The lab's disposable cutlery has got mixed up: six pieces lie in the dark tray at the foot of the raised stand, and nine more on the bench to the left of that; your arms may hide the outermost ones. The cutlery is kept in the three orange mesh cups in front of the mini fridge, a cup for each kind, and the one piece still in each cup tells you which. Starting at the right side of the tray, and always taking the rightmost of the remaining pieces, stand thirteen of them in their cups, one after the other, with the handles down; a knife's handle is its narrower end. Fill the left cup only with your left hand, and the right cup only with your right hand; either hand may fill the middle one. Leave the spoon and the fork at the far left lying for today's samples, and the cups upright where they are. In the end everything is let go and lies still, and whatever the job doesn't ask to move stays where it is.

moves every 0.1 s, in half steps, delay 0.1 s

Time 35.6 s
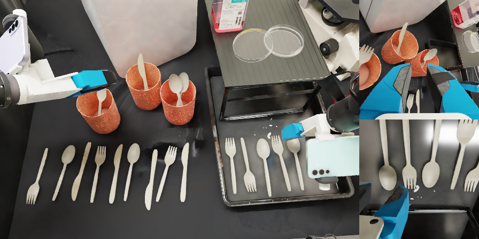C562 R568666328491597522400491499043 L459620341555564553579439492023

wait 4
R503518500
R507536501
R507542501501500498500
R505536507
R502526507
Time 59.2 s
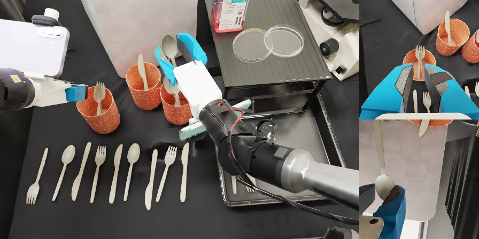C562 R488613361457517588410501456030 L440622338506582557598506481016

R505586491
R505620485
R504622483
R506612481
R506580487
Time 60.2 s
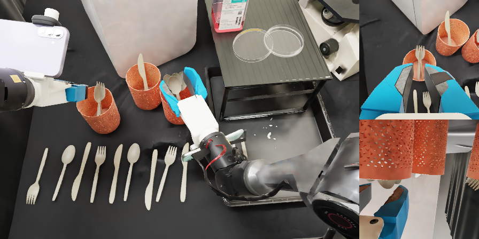C562 R490639359457517588410500456043 L440622338506582557598506481016

R517500475
R524492457
R540480426492498503500
R552474402484498510500
R557500409462496517500
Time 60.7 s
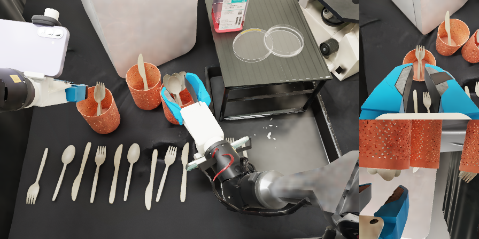C562 R493634348454517587411496454043 L440622338506582557598506481016

R558532426441492523500
R558558445432494518495
R557570449430496511495
R561570447433498498490
R566562448434500491490
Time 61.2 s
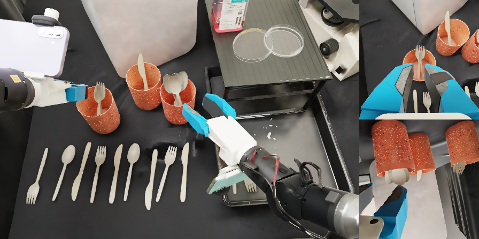C562 R504641337449545573414466461035 L440622338506582557598506481016

R575552443436504479490
R586548437437504469491
R619556429433516455495
R643560420429520444500
R629582424435524450500
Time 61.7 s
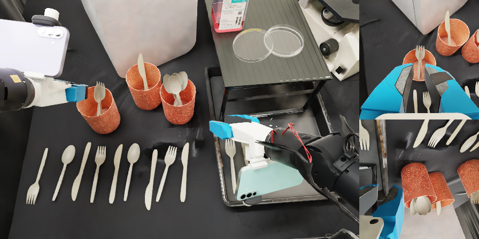C562 R522649327466580549406472480022 L440622338506582557598506481016

R616606433444522455500
R573606452464514472500
R539588470480508486500
R520558480490504494500
R510532488494504498500
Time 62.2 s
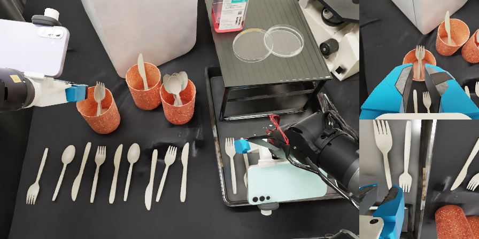C562 R535665319486594531401488493022 L440622338506582557598506481016

R509516489
R510514488
R510514485
R510514485
R509512487
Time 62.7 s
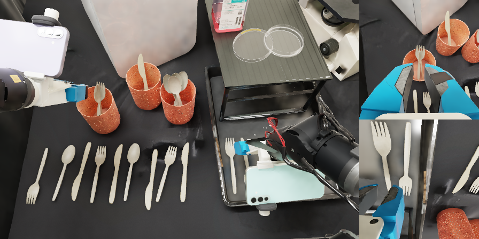C562 R535666319486594531401488494022 L440622338506582557598506481016

R507508492
R504504495
R503502497
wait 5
R503518497 L519494487498502496507
R503534497 L538488474498504490507
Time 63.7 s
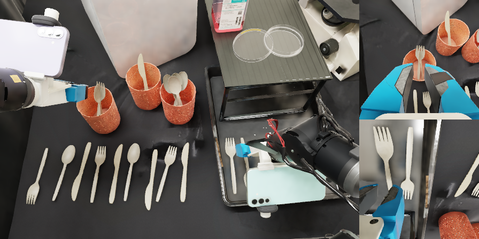C562 R536667318487595529401488495022 L441622337507582557598506480019

R502540501 L576474449497510479500
R496534507 L604462428496514470500
R495522512506500502500 L629468436491510461500
R495516509506500502500 L641478452487504454500
R498512506505502504495 L614498487484494457500
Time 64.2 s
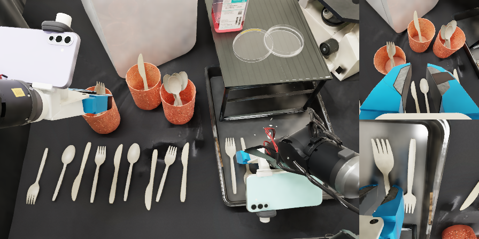C562 R537674317488595528401489495022 L461616327527581553595486473023

R498514499503500503495 L583514514485486466500
R498516496502500501491 L544514525489488480500
R497516495502500501492 L521510521495492490500
R497516492499500502493 L508504512498496496500
R498516490499500502495 L505500510
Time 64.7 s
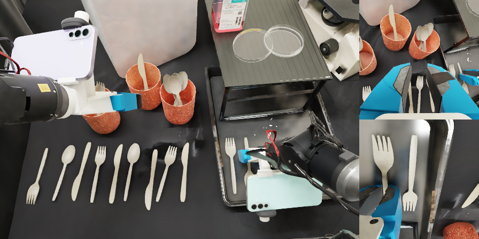C562 R537674318487594531401488495008 L471618327535580549593471480023

R499496489497500500495 L503502508
R499474489497500500495 L505502507
R494430489495508506495 L503502505
R483386498497516513505 L503500503
R451384511491548535500 L502500501
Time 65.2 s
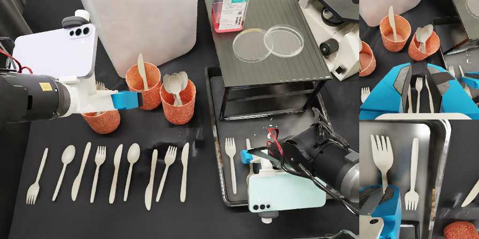C562 R538667316488595528401488499008 L471618328536580549593470481023

R429404515484576552500
R413434518475594563500
R408452518468600568500
R408468518460600565500
R409472520457598563500
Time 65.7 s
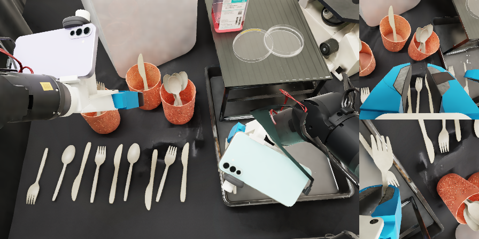C562 R524654319470592525429460558008 L472618328536579549593470481023

R408474521452596562500
R408474524448596561500
R406472530444596560500
R406468533442594558500
R398462533438590557500
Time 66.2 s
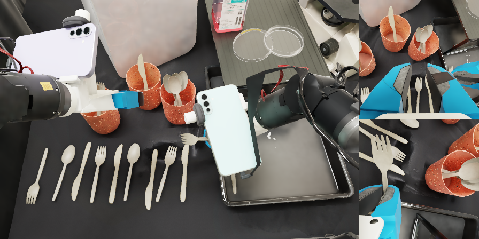C562 R507652321451585517498479598008 L472618328536579549593470481023

R392458534432586558500
R379442530439568556500
R370428525450550555500
R388430517469530542500
R408438508483514533500
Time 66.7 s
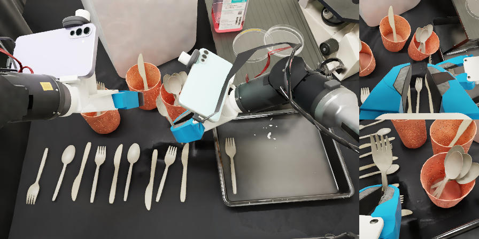C562 R485645325431571512541525588008 L472618328536579549593470481023

R442456506494506519500
R468472507498504511500
R482480508502504507500
R487482510502502504500
R488484508
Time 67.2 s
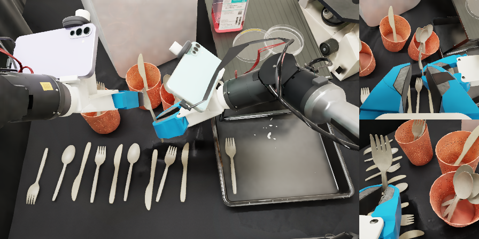C562 R480641326427567511541530586008 L472618328536579549593470481023

R486484507
R490488505
R493492502
R497494503
R499496502
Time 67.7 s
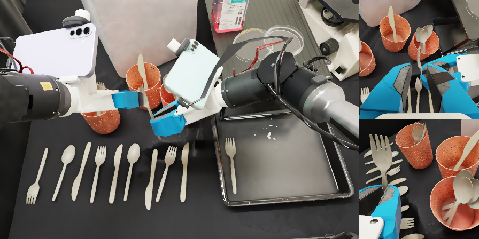C562 R478640326426566512541530586008 L472618328536579549593470481023

hold
hold
hold
R500500500502500501490 L510520513
L518538526
L522550530498500499500
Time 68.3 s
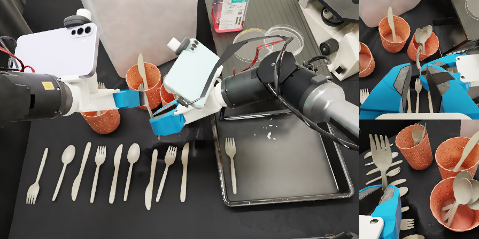C562 R478639327426566513541531586008 L473619330536579550593470480023

L519554527
R503504497 L511538515498498499493
R503504497 L507522504498500499493
L503512500498500499488
L501510498498500499490
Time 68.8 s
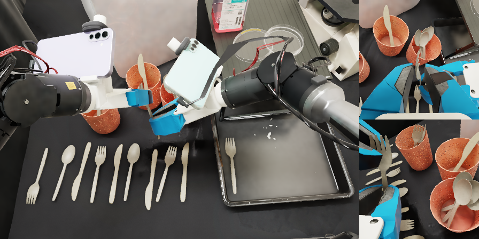C562 R478640326426566512541530586007 L476625334536579550593469481011

L501510498497500500493
L505506497498500499495
L507504495
L507504495
R500496500500500500514 L507504495
R500496500500500500511 L505504497
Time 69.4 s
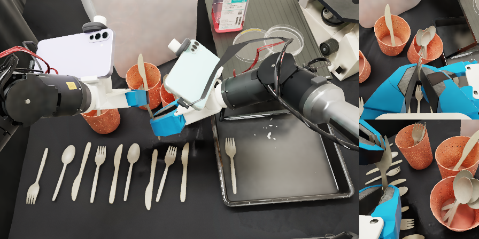C562 R478640326426566512541530586011 L475626334536579550593470481004

R514484499499500502507 L504504495
R528472498 L497504497
R556462487512492492500 L496502499
R578458480526482482500 L494500500
R590480472550460466500 L480488511503500505497
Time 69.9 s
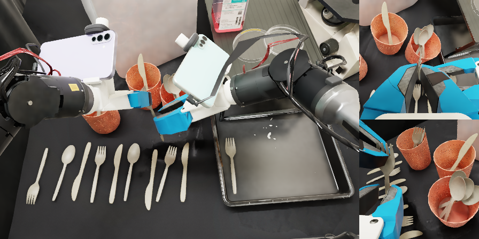C562 R486633325428567516538520590018 L476627334537579549593468481004

R590504469566444454500 L465476520505498510497
R587524469574430445500 L429448539510496519497
R584534470575426440500 L399430556513496527497
R580542468569420438500 L370416568517494536497
R581544467566416435500 L357414572517492538497
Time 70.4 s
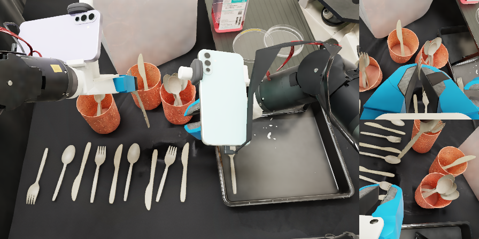C562 R501635321443579522495469595018 L465616342528578555596479482003

R581546470559414435500 L362452566509498545497
R584546472557412433500 L370492559501504551497
R585548475552410434500 L413536534493506539497
R585550475547408433500 L451558514490504523497
R585560481543406432500 L475544502494500510497
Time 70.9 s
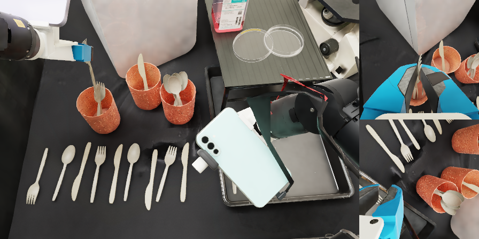C562 R515642315463589527429454553018 L444614353508581558598503481003

R587568482540404429500 L485522503498500506497
R570594492531422442500 L488506505
R550612503524442457500 L488500505
R528598511515468476500 L489500504
R511578515509484489500 L489502504
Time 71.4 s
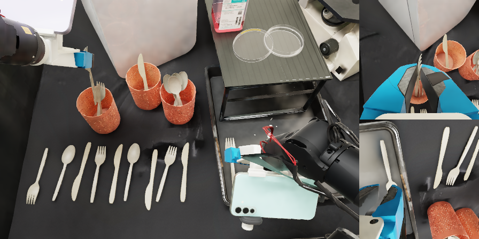C562 R527661310481594528402479504018 L444616352508582557598503481003

R503544515505492494500 L490502502
R502520513504494495500 L493500502
R505508510504496495500
R506508508504496495500
R508508507502496494500
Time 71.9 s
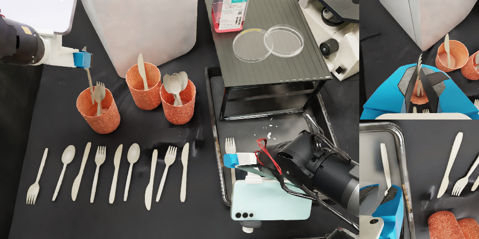C562 R527666311481593530402479502018 L443617353507582557598505481003

R506506505
R505504504
R503502503
hold
hold
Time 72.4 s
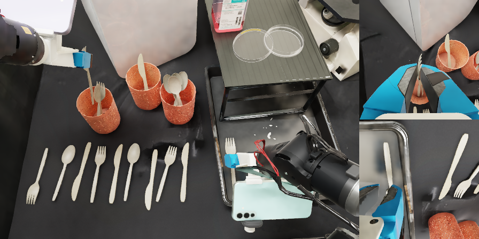C562 R528667312482594530402482500018 L443617353507582557598505481003

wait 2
L500522497500500500505
R499500502 L498544496
L495580493501498498500
L494600489
L494596492505498497500
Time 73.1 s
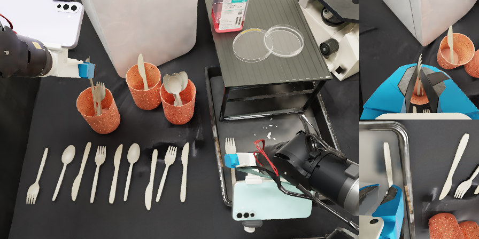C562 R528667312483594530402482500018 L442629351506583555598505481004

L495586493505496497500
L497560497508498497500
L500540500508498497500
R500516500 L502514501505498497514
R498534499 L503498503505498497514
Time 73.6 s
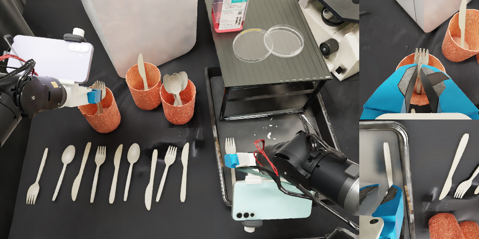C562 R528667312482594530402481500018 L441645349506583556598505482008

R500542497 L503490500505498497508
R503540497 L501490498
R504530495 L500472487
R505524494 L500456476
R508520491499502502495 L499422452
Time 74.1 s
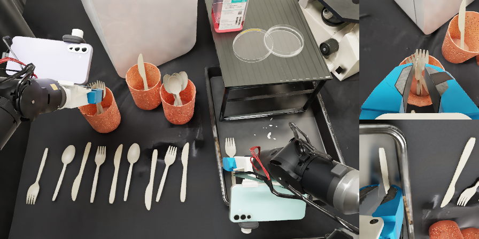C562 R527674312482593531402481500018 L441642349507581558598505482016

R509518489499502502495 L499394433500500497500
R509518487497500500492 L529386408500514487500
R512518484496500499493 L560392391501526477500
R512518484496500499495 L602414382505542467507
R513518482495502496495 L630428380507552461507
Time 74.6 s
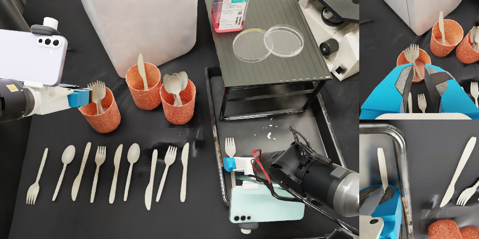C562 R527674313480593532402480498008 L446621332520579558596496473020

R514498480494502498495 L646440420503540442500
R514478480494502498495 L655450454493524425500
R513436482495500496505 L626464485485508429500
R506394490 L595474500483502440500
R473370513523482507500 L554490502486500464500
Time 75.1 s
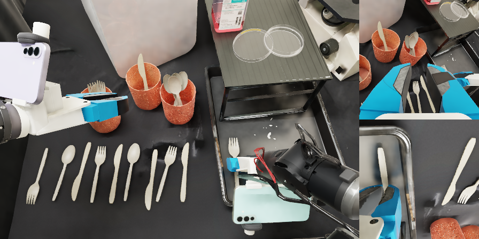C562 R528663312482593533402481499008 L471610324559562552581456460023

R443366530545464512500 L530498499490500481500
R414390548568448516500 L517500496494502492500
R397406567582442518500 L512502495495502493500
R387422567581442522500 L512502495495502493500
R388428554574444524500 L512500495497502495500
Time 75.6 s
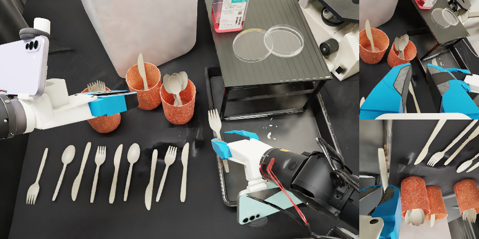C562 R512646322459571557411480460008 L473609324561560551579452461023

R394428538562448527500 L511502494
R400430527553448524500 L505504494
R409432511537446527500 L504504495
R409436496525444529500 L503502497
R417442476511440530500
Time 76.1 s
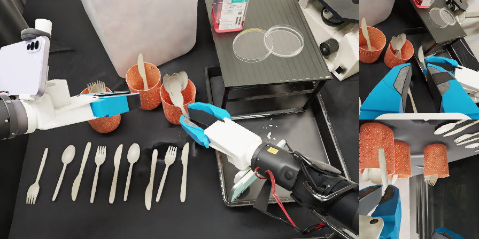C562 R492634328427540556435485426008 L474610324563560550578451461023

R432438478505446531500
R453440484499456528500
R469452484497466521500
R485470493497482513500
R496482499499492507500
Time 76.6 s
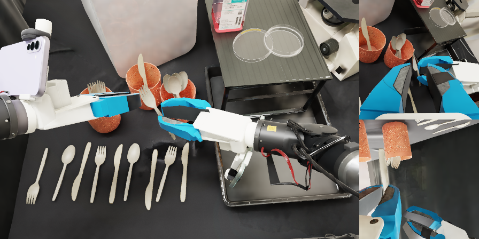C562 R482626324408527530463475410008 L474610324563560550578451461023

R500488506
R503490508
R503488508
R503488508
R503490508
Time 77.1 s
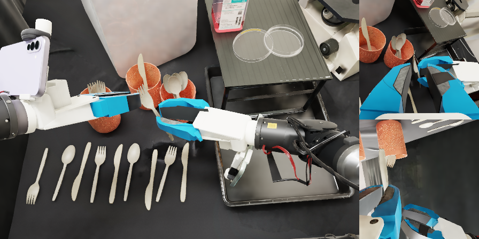C562 R482625324408526529465474410008 L474610324563560550578451461023

R502492507
R500494503
R499496502
hold
hold
R500498500502500501490 L514516512498502499500
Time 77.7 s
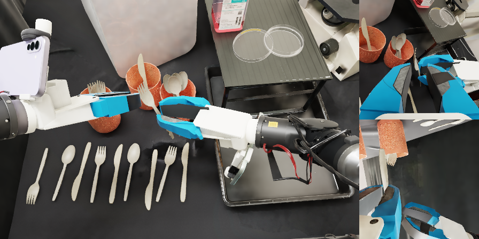C562 R482625325408525529464475410007 L474610324563560550578450461023

R500498500 L527534523
L532540530498502499500
L529538533500502500500
L518520526503502500493
L510506516504502501493
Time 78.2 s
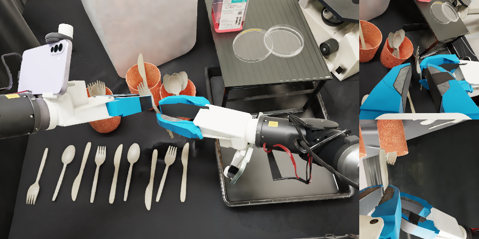C562 R482624325408525529465475410007 L479617327564561547577448462020

L505498510504502501488
L503498508504500501490
L503496508504500501493
L503496505504500501495
L502496504504502501495
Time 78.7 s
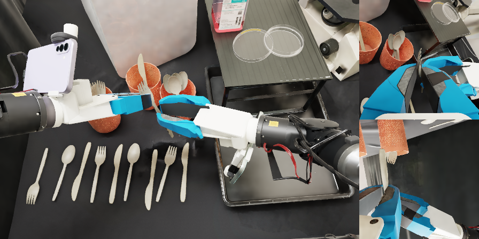C562 R482624325408524530465476410007 L480617328564560547576448462005

L499498504
R500504497496500499515
R500502497496500499515
R521496491498500499509 L496502505
R541492486 L496502502
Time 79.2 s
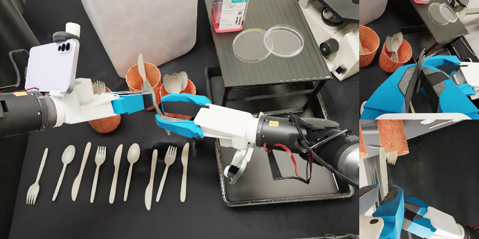C562 R483624325408525530464473411021 L480617329565559548576451458003

R578488498504524495500 L497504500496496499498
R603490512504546495500 L498504499496496499498
R618500538494572500500 L480496511498496509498
R625512563486590507500 L464486524503496518498
R634516568469598518525 L427468551510492538498
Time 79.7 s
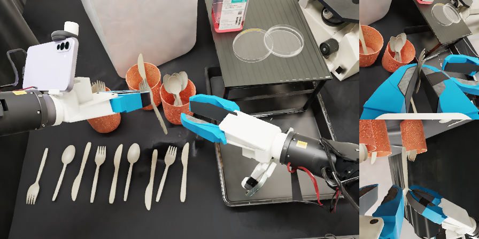C562 R501623328422526557438473427021 L477617331561562549579453461003

R641518560457598529525 L400456567511488552498
R645518543441596541512 L373448581510478562498
R642524522431590546500 L356448587508470565498
R639518495420590550500 L360482580499466560498
R631514473414586550500 L365516571490466555498
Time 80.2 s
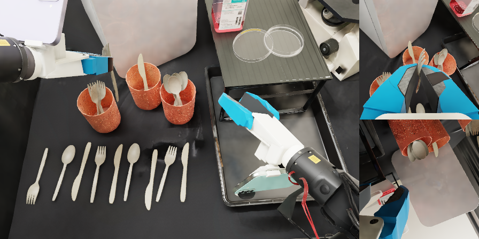C562 R528627336463541583422438496045 L453607349525575561595492471003

R614514445414578545500 L412550541486476535498
R596516425415570540500 L456564515489488519498
R577514429431554528500 L487542500493496508498
R558514439446540520500 L498518499
R530512459469520508500
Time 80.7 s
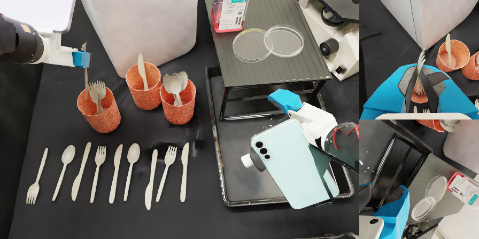C562 R548628325485574566457435563045 L443617353507583556598505481003

R514506478483506501500 L499494504
R508502491494500498500 L500494503
R505498497 L500494503
R504498498 L499496502
R504498498 L499496502
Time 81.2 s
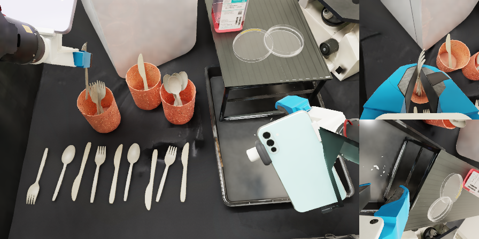C562 R549629323486578561461439569045 L443617353506582556598505481003

R504498498
R504498498
hold
hold
hold
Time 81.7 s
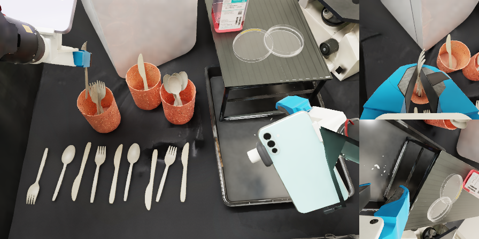C562 R549628323486578561459440568045 L442617353506582556598505481003

hold
L500522497500502500505
L500544494
L499580492
L499604489
L499606492
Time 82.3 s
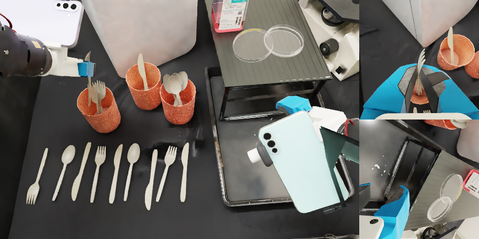C562 R549628323487578561459440568045 L442629352506583556598506480003

L498598493
L498568499
L499548502506498500500
L497520503506498500514
L499504502504498498513
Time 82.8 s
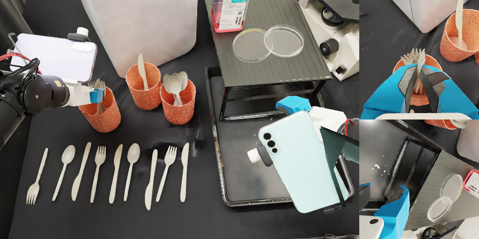C562 R549628323487578561459440568045 L442645350506583556598506480008

L500494500503500497508
L500492500
L499476489
L498462477
L501428453
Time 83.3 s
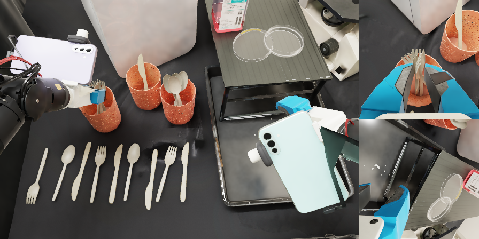C562 R549628323487578561459440568045 L442641348507582557598506480016

L505402436495498496500
L557434425482498490500
L607478421469498484500
L639532424459498483513
L645562432455496488513
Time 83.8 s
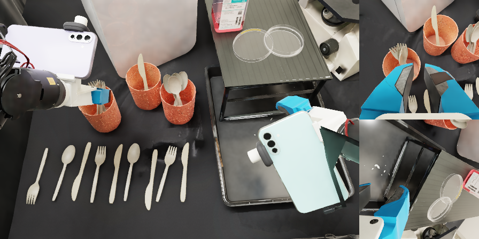C562 R549628323487578561459440568045 L457631337513587548598497479022

L644578439458492493506
L645580442461490496500
L638584444467490501500
L633586443471488506500
L601602447473490513500
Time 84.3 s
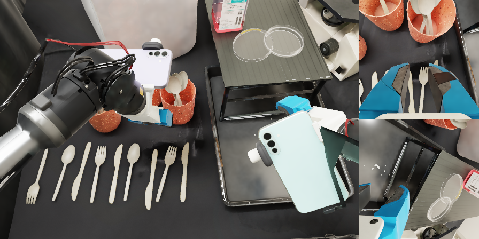C562 R549628323487578561459440568045 L488647325514595526598490484028

L569614454476490519500
L529602469484492515500
L507584485492494509500
L498548496
L496526499
